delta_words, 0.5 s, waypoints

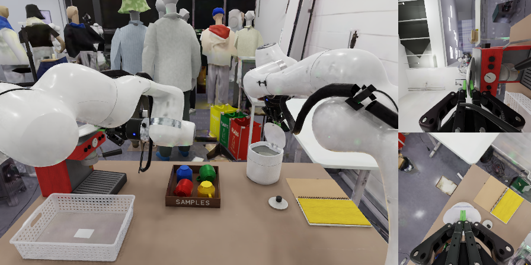R 332 390 975, 30 93 21, 57 0 -82, 0. L -349 346 826, -99 1 16, 1 100 0, 7. Camera 624, 1 40 92, 100 -1 0

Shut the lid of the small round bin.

R left 7 down 3 near 6 tipaway 0 close 1 L right 61 up 21 near 10 tipnear 4 cw 1 close 7
